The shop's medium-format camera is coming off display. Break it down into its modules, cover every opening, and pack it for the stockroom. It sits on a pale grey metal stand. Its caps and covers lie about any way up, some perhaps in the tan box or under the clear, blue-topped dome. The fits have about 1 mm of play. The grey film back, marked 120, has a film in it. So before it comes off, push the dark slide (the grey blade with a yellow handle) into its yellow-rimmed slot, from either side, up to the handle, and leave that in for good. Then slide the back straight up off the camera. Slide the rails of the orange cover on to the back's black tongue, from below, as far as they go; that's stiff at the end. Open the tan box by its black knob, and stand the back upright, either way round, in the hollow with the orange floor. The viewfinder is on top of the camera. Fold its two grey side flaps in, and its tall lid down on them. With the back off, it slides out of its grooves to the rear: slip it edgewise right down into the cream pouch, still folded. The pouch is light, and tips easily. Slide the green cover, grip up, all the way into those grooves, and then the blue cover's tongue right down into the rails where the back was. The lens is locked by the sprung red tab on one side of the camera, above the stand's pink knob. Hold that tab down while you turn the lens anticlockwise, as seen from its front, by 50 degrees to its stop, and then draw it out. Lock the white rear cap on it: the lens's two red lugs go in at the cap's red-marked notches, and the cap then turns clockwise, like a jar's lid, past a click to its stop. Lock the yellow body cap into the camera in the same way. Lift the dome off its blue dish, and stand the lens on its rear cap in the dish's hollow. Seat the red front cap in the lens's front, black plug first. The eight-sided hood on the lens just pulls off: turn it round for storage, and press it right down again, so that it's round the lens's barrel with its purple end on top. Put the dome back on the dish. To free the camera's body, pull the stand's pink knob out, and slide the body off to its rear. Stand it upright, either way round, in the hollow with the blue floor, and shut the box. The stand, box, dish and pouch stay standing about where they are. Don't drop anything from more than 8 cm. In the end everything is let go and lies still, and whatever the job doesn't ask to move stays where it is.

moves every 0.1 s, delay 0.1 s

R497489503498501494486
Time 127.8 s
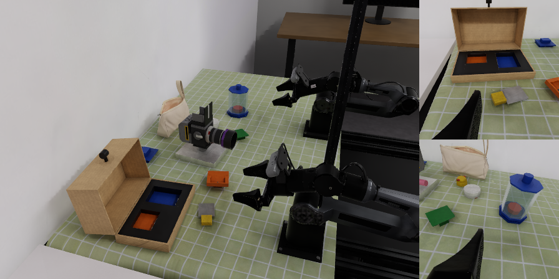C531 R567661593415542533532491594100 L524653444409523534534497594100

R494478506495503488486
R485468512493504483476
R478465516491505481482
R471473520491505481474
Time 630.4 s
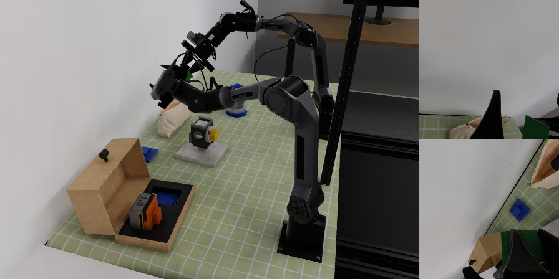C531 R480627554432571483570570511024 L465607518434488574554423536061

R496506502516500501490 L492504462494487492500
R496508501517499501490 L494504460494487491500
R496508501518499501490 L497506458493487490500
R496508501517499501490 L498506461494488491500
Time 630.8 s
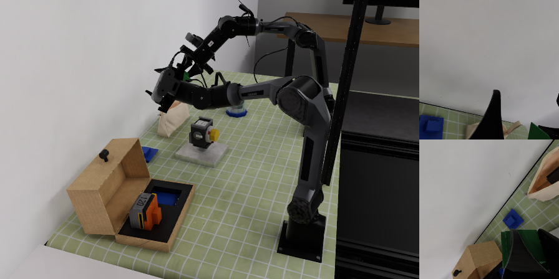C531 R479630554431573496570567525024 L462607505422500563539422549061

R497511500517499500490 L502508459494488490500
R497512499518498500490 L505509458494488489500
R497511499517498500490 L506510460495489489500
R497512498517497500490 L509511460495489488500
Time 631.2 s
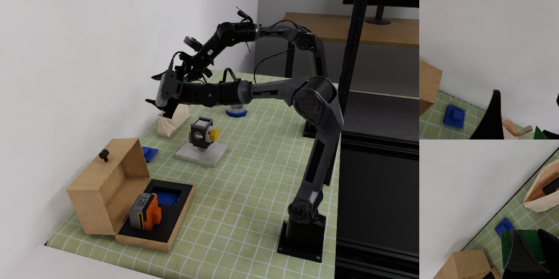C531 R478633555431572507569562537024 L462607494416511553526422557061

R498512498518497500490 L513512459495489487500
R498512498517497500490 L514513460496490487500
R498513497517497500490 L518514461496491487500
R498513496517496500490 L521516463496491486500
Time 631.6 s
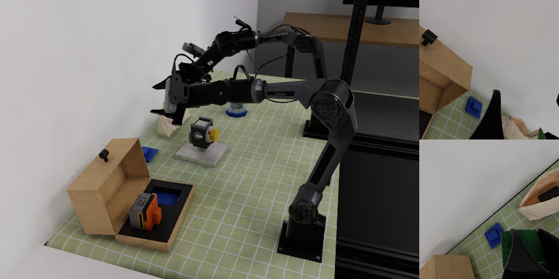C531 R478639554431571518568553551024 L466609480412525540507423563061

R498513495517496500490 L523516464496491486500
R498513494517495500490 L525517465496492486500
R499513494517495501490 L528518466496492486500
R499513493517495501490 L530519467496493485500
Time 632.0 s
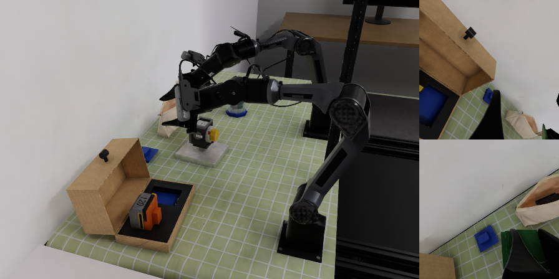C531 R477643553431567526565542563024 L474613469413539531490425566061

R499513492517494500490 L532519470497494485500
R500513491517494500490 L534519472498494485500
R501514491517493500490 L536520474498495485500
R501514491516493500490 L536520477498496485500
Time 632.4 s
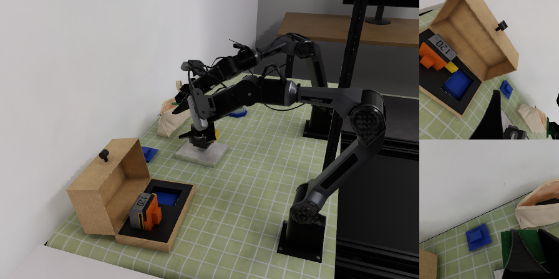C531 R477648550429562533560530574024 L483617459418553523474430566061

R501513492514494500490 L534519481498497486500
R501510493512494500490 L530516486499498488500
R501507494511495501490 L525514488499498490500
R500505496509497501490 L519511491499499492500
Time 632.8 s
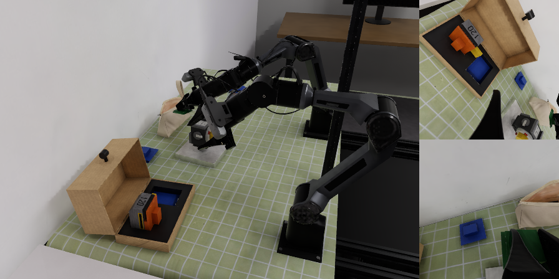C531 R478653547427559535554518582024 L494621453425563519462435566061

R501505496508497501490 L511508495499499495500
R501506496508496500490 L506506498
R502506495508496500490 L502505499
R501506496508496500490 L501504499
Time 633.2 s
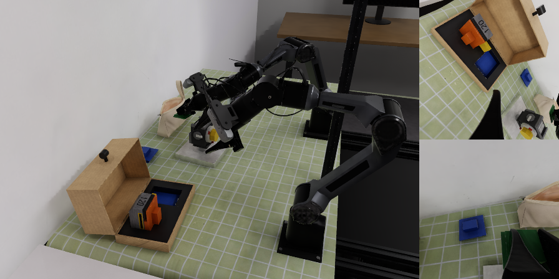C531 R478655546425556536551513585024 L497623451428566518458437565061

R501505496507497500490 L501504500
R501504496507497500490 L501504499
R501504497507497501490 L501504499
R501502498506498501490 L501504500
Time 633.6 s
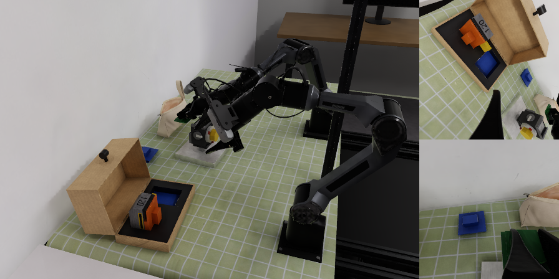C531 R478658544424555536546507588024 L497623451428567518458437565061

R500500500504499501490 L501504500
R500498501 L501503499
R500498502 L501503500
R500497502 L501503500
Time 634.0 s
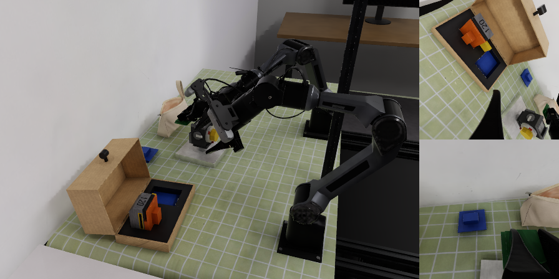C531 R478658543423554536545504589024 L497623451428567518458437565061

R500497502 L500503500
R500497502 L500503500
R500497502 L501503500
R500497502 L501503500
R500498502 L500503500
R500498502 L500503500
R500499502 L500503500
R501499502 L501503500
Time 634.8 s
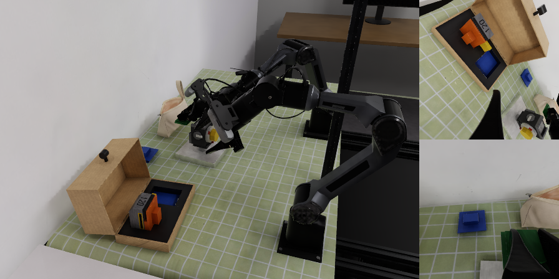C531 R478658543423553536544504590024 L497623451428567518458437565061

R501499502 L501503500
R501499502 L501503500
R500498502 L500503500
R500498502 L500503500
R500499502 L500503500
R500499502 L500503500
R500498502 L500503500
R500498502 L500502500
R500498502 L500502500
R500498502 L500502500
R500499502 L500502500
L500502500
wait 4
R503499500
R506499499
R508500498499501499490
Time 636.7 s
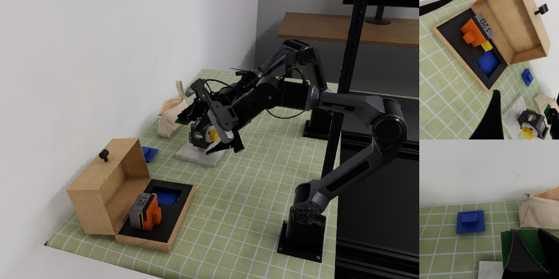C531 R478658543423553537545503589024 L497624451428567518458437565061

R509498497
R509496497
R508496498
R506497499
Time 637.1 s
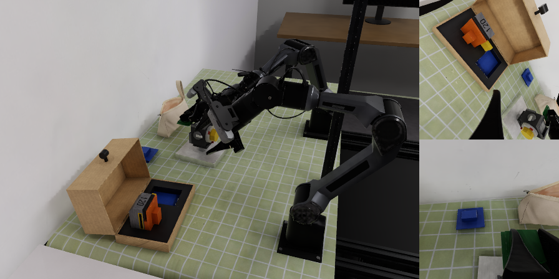C531 R480658542424553537545502589024 L497624451428567518458437565061

R504498500
R503498500
R503498501
R503498500
R503498500
R502497500
R502497501
R502497501
R502497500
R502497500
R502497500
R502497501
R502497501
R502498500
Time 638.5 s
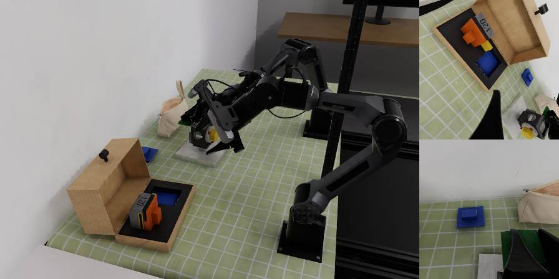C531 R481658542424553537545502589024 L497624451428567518458437565061

R502499500
R502499501
R502499501
R502499501
R502498500
R501498500
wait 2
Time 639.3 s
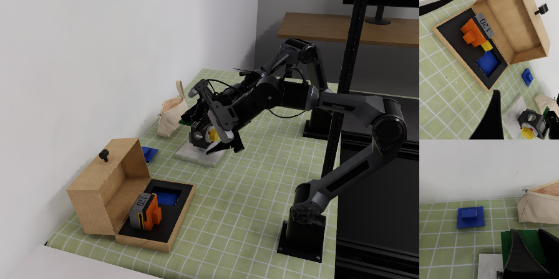C531 R482658542424553537545503589024 L497624451428567518458437565061

hold
R502499499
R503498499
R504498498
R505499498
R506500498
R506501498
